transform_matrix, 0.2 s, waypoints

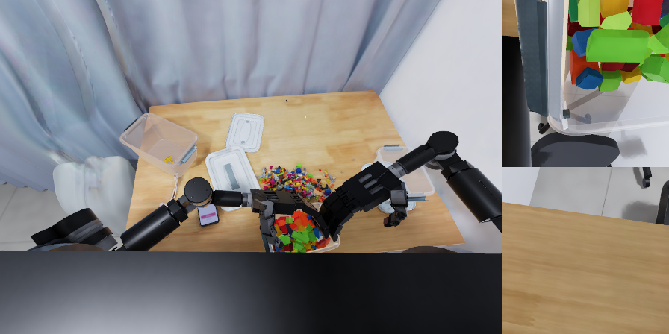R 322 -400 190, -96 5 -29, 27 51 -81, 115, tips -36 84 168, 61 207 224, 58 235 200, 56 252 166. L 263 -109 182, -81 -55 21, -21 61 77, 118, tips -32 -92 164, 56 -218 211, 51 -244 186, 47 -261 153. Base. Camera 114 1 904, 50 1 -86, 1 -100 0
right matrix: -0.108 0.274 -0.956 0.322 0.857 0.513 0.050 -0.400 0.504 -0.814 -0.290 0.190; gripper: 0.115; thumb: -0.036 0.084 0.168; index: 0.061 0.207 0.224; middle: 0.058 0.235 0.200; ring: 0.056 0.252 0.166
left matrix: 0.550 -0.211 -0.808 0.263 -0.575 0.607 -0.549 -0.109 0.606 0.766 0.212 0.182; gripper: 0.118; thumb: -0.032 -0.092 0.164; index: 0.056 -0.218 0.211; middle: 0.051 -0.244 0.186; ring: 0.047 -0.261 0.153
base: 0.000 0.000 0.000

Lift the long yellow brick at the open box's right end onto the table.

right matrix: -0.108 0.275 -0.955 0.322 0.849 0.525 0.055 -0.400 0.516 -0.806 -0.290 0.189; thumb: -0.035 0.085 0.168; index: 0.062 0.207 0.224; ring: 0.055 0.252 0.166
left matrix: 0.550 -0.211 -0.808 0.265 -0.575 0.607 -0.549 -0.109 0.606 0.766 0.212 0.182; gripper: 0.117; thumb: -0.031 -0.093 0.164; middle: 0.050 -0.244 0.186
